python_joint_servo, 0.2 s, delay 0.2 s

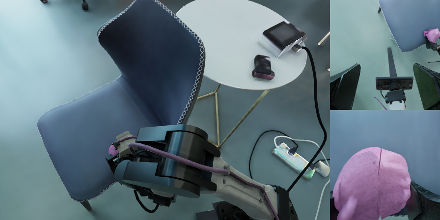R joints 65 146 42 72 34 23, 248 52 472, 81 40 -44, 41 -91 -6, 64. L joints 12 87 109 -86 6 10, 280 332 899, 45 -1 -89, 0 -100 1, 87. Camera 31 -6 1162, 47 -16 -87, -19 -98 8
right.servo_j([1.140, 2.543, 0.735, 1.250, 0.602, 0.408])
right.gripper.move(0.064)
left.servo_j([0.204, 1.510, 1.906, -1.505, 0.099, 0.180])
left.gripper.move(0.087)

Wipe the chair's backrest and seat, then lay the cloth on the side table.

right.servo_j([1.131, 2.205, 0.674, 0.965, 0.593, 0.424])
right.gripper.move(0.058)
